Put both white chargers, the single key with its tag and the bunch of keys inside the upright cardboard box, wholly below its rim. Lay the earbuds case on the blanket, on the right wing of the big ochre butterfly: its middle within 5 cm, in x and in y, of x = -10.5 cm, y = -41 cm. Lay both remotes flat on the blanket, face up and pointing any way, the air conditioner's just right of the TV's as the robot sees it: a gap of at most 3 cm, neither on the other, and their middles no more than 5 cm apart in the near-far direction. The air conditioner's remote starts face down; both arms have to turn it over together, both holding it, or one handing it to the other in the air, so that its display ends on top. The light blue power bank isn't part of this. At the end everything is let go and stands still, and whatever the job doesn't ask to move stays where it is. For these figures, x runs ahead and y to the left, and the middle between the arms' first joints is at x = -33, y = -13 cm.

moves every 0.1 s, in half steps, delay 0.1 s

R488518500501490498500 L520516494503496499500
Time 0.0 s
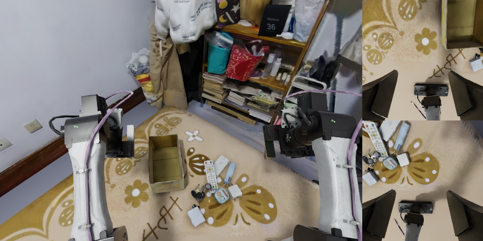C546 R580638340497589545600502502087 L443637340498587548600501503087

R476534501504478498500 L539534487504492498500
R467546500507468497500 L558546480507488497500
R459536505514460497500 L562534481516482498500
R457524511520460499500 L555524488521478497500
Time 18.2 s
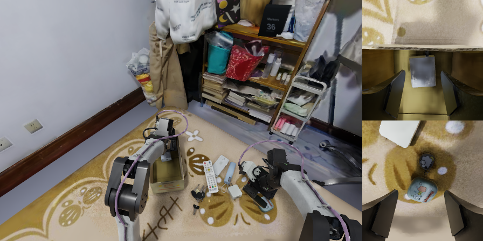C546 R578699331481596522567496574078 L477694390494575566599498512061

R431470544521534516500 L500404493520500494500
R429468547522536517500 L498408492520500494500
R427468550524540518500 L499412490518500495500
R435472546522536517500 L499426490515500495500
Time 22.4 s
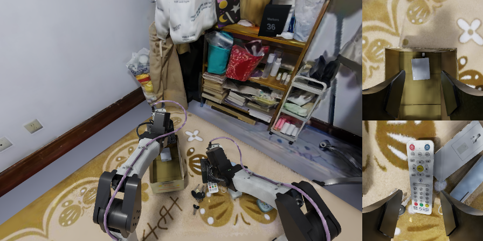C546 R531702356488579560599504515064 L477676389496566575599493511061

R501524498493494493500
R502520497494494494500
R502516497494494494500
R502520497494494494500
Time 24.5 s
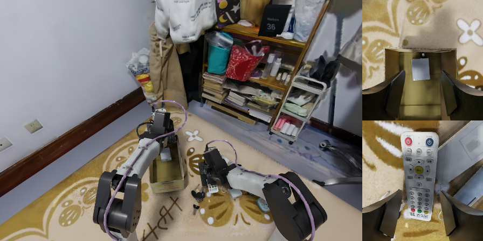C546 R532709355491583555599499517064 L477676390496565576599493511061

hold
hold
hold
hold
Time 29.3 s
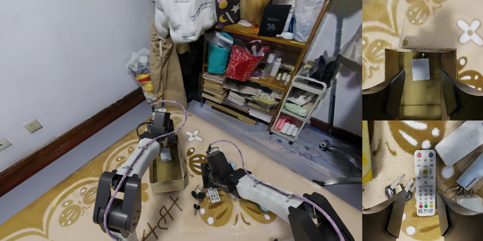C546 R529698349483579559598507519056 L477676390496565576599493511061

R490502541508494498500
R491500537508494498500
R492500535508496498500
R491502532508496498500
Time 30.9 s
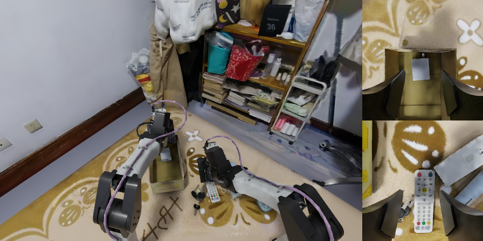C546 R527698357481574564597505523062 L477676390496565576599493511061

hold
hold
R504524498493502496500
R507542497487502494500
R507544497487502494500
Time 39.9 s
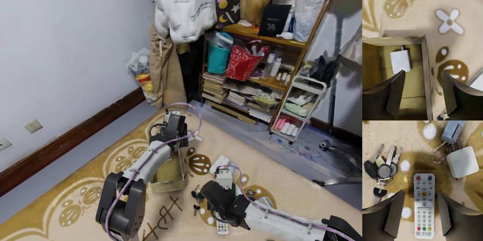C546 R537700329503573568600498498056 L493674384503565576600491503061

R548496536491464499500 L530506410493494507500
R538498537489452498506 L529510407492496509500
R531498537491444499506 L525512409492494509500
R524492540493442503500 L522512410492494509500
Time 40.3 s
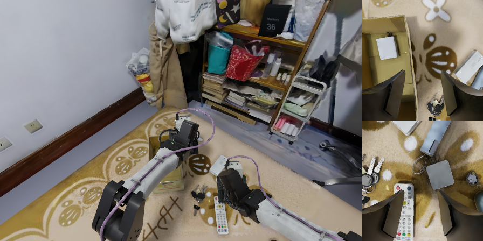C546 R550699336500577563600496505061 L504673372506566575600492499061

R514486540497444505500 L522512410492494509500
R503480543500446504500 L521510409492494509500
R498476544503450507500 L517512411492494512500
R488478533505460508500 L515516410492494512500
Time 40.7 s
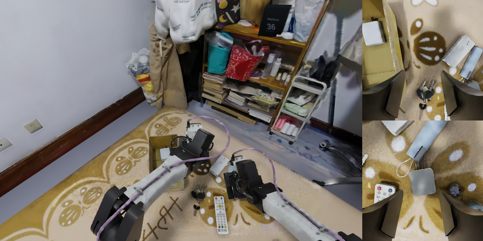C546 R557699340491581558598496521061 L514673360508567573600492496061

R483482520505470508500 L514518412494494513500
R477486514505476508500 L512518415494494513500
R481486511505482508500 L503538421494494513500
R481486511505484508500 L493556429494496513500
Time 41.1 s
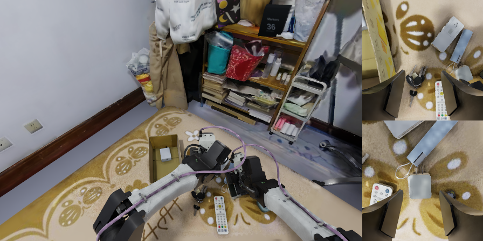C546 R557699341487581557596496528061 L523674350510569572599493492061

R482486510506486506500 L482566439493496515500
R486488510506490506500 L470574462497496512500
R490492508504494505500 L465570484499496509500
R495492508504496505500 L462570497502496508500
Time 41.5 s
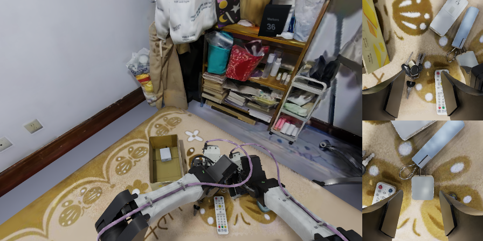C546 R555698342482580557594498533061 L523685341508573568600498490061

R497494508 L468556501504498505500
R498494506 L476538504
R498496506 L475534505
R500498504 L475532505
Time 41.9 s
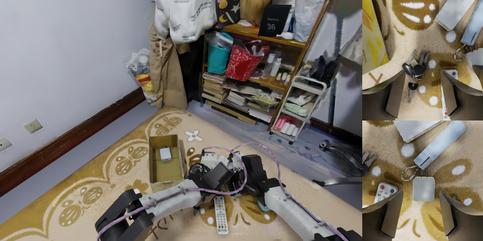C546 R554698342480580557594499534061 L522691340508573568599498490061

L472536503500500507500
L468540501499500509500
L471540500497500508500
L472542496496502509500
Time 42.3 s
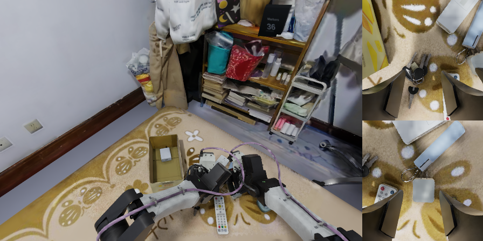C546 R554697343480579558594499534061 L521694342509571570599497490061

L473542494496502509500
L474544493496502509500
L474540493495502508500
L475536494493500510500
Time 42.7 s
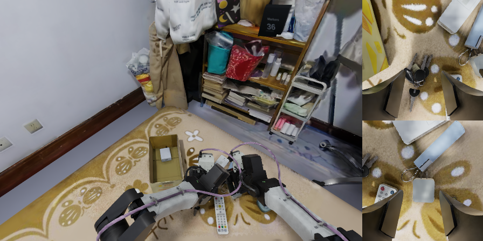C546 R554697343480579558594499534061 L520695342510571570599496490061

L475532494493500510500
L477532492495500511500
L477528492496500509500
L477526492496500509500
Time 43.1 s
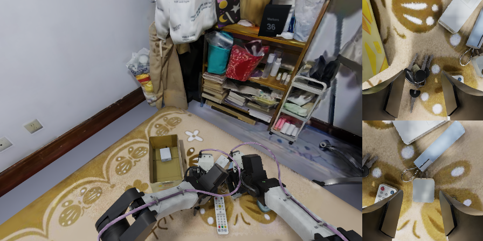C546 R554697343480579558594499534061 L520696342510571569599497489061

L479524491496500509500
L484516495496500507500
L491510496
L494504498
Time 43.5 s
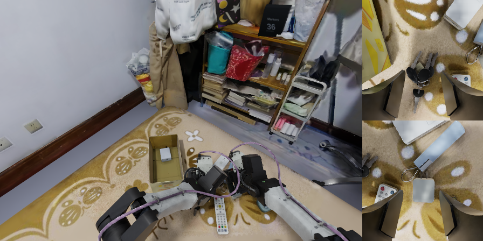C546 R554697343480579558594499534061 L518699342508573568599500489061

L495504497
L497502498
L498502496
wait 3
L500504496495506504510
L502506494491514511510
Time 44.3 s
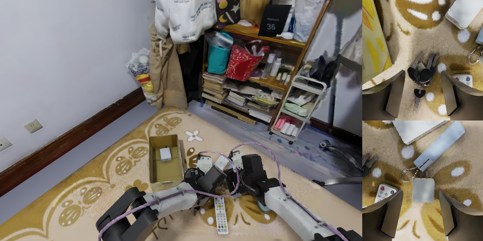C546 R554697343480579558594499534061 L518699341507573568599500489063

L504508491485524516517
L509506489480530520510
L513512494479526518508
L514522497482520517500
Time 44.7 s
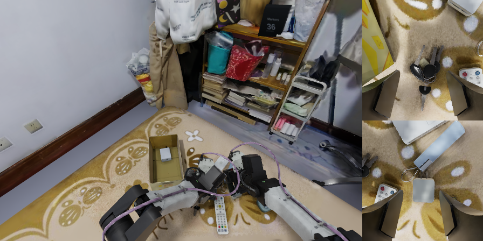C546 R554697343480579558594499534061 L517703340507579560597508478080

L509520497487514513500
L505522496489508510500
L507512500492504505500
L511510505495502504500
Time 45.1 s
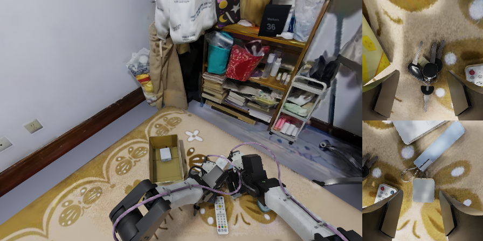C546 R554697343480579558594499534061 L516709338503584554595514472082

L512504508
L512502508497502501500
L512500508497502501500
L512502508
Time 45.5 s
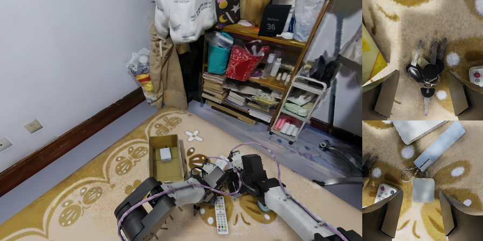C546 R554697343480579558594499534061 L516711337501585552595516472082

L512504508496502502500
L510504507
L510506507
L505508503
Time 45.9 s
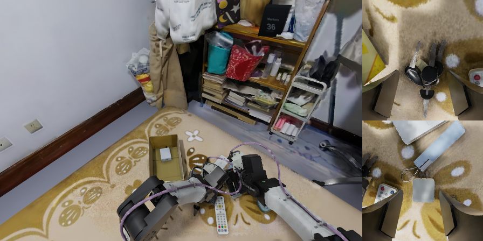C546 R554697343480579558594499534061 L516712338501586552594516471082

L506508502
L506506502
L505506503
L505508503
L505508503
L504506500
L503506499
L499508497
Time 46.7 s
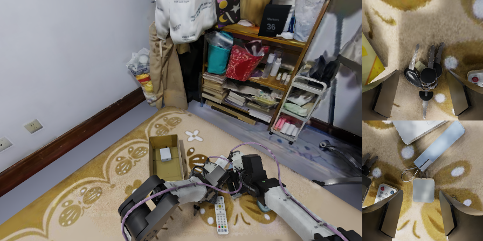C546 R554697343480579558594499534061 L517712339501586552594516471081

L499508497
L499506494
L498506496
L498506496
L499506494496500502460
L498506496496500502460
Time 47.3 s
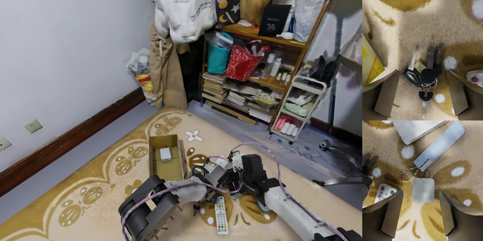C546 R554697343480579558594499534061 L517712339502586551594516471074

L495504497498498503460
L491500499501498506460
L488498500501498506463
L488498500501498506466
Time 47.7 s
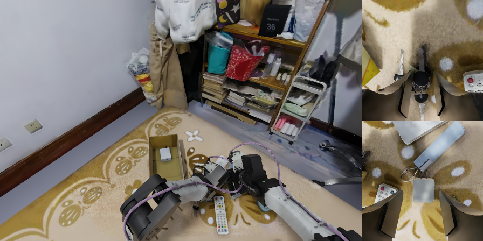C546 R554697343480579558594499534061 L519713339503587550594514470035

L488498500501498506466
L488498500501498506466
L488482500501498506490
L488464500501498506490
L490432501494496506490
L498398503489494502490
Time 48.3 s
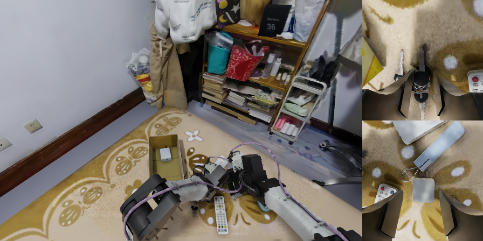C546 R554697343480579558594499534061 L515712337497588547594519470034

L502360518491488492490
L499340521495482485490
L483338515494478480490
L473334509494476477490
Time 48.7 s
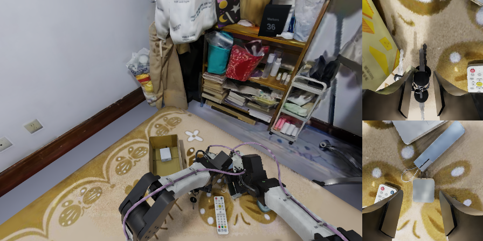C546 R554697343480579558594499534061 L513695342491590543595521477034

L457344522496472473490
L442358534497470472490
L436396537498474473490
L440426538497480475490
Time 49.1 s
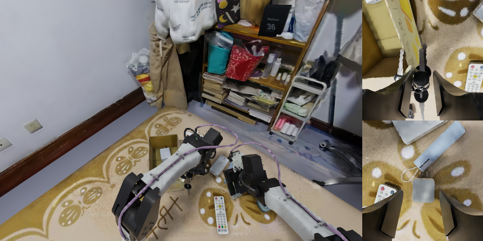C546 R554697343480579558594499534061 L504680349488591539598517491034

L452444538500486474490
L461450546503492473490
L469456552507494474490
L477466550508496477490
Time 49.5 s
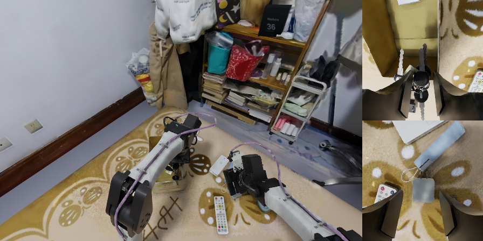C546 R554697343480579558594499534061 L489674356487593534599512506034

L488474545507500478490
L507478533506504480490
L511476531507504481490
L514472530510504480490
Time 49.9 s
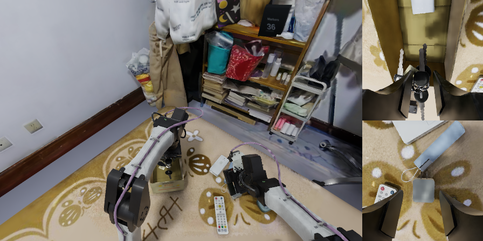C546 R554697343480579558594499534061 L484675360487594532599511509034

L510470533510502480490
L508470531510502480490
L511472531512502482490
L515472529511504483490
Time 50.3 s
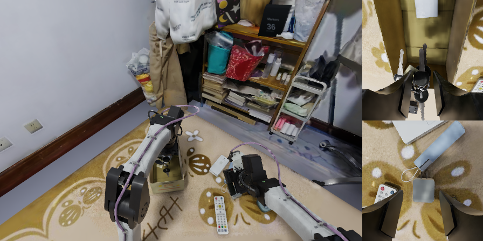C546 R554697343480579558594499534061 L481675362487594531599509511034

L515472529511504483490
L514472530511502483490
L516472527511502483490
L521472523511504483490
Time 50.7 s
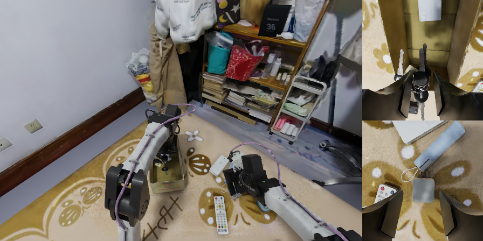C546 R554697343480579558594499534061 L479675364487595530599509513034

L526472519514506483490
L527472517514506483490
L526472519513506484490
L526472519513504484490
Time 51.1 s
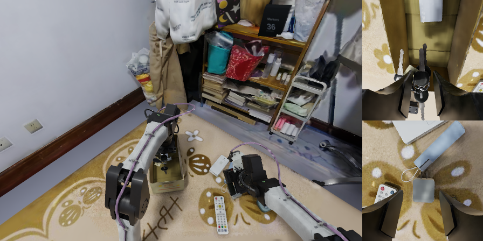C546 R554697343480579558594499534061 L479675364488595530599509512034

L522472517511504486490
L517476514512502489490
L511480512510502492490
L505482510509500494490
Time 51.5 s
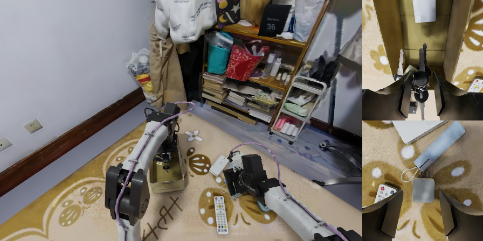C546 R554697343480579558594499534061 L481674365493595531599504511034

L502484508509500497490
L500484507508500498490
L500486504506500499490
L499490502
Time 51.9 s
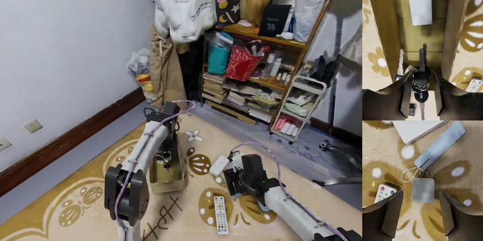C546 R554697343480579558594499534061 L482672366495594534599502511034

hold
hold
hold
hold
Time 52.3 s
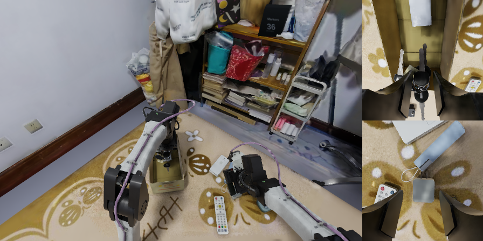C546 R554697343480579558594499534061 L482671367495594535599501511034

hold
L499502497
L498504496
L498504496
L498504496
L500504496
R505514496492502497505 L499526497
R510528495486504496505 L499548497502500501490
R512540493482504495500 L499576497
R513542494480504494500 L500592500
R512538496483502494500 L503592509506498499490
